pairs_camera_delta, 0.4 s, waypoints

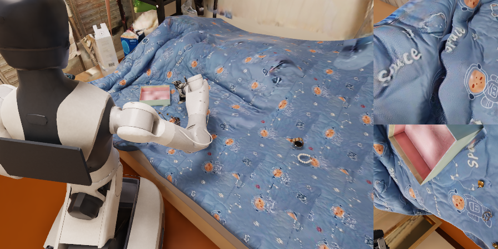R -64 -194 1327, -47 1 88, 38 90 19, 126. L -604 -212 1280, 23 -52 82, 97 18 -16, 126. Camera 1012, 0 -66 -75

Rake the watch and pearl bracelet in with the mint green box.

R: position x=-24 y=-9 z=+24 rotation rx=-17.3 ry=+8.2 rz=+14.0
